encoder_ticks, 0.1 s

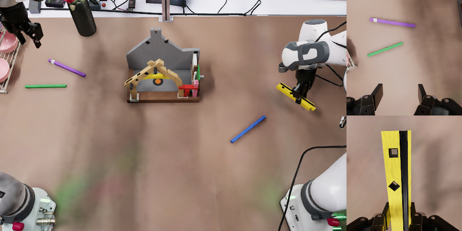R joints 20 14 -22 -131 -5 122 -39, 422 -575 86, -37 -16 -91, 64 -76 -13, 33. L joints -20 -3 15 -111 1 101 14, 511 494 347, -12 0 -99, -32 -95 3, 59. Camera -188 0 1147, 45 -2 -89, -1 -100 1
2280,2213,1796,559,1986,3440,1603,33,1815,2009,2222,789,2057,3202,2206,59

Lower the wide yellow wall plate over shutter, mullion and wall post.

2320,2216,1797,665,1967,3192,1697,0,1773,2068,2173,925,2159,3088,2248,60
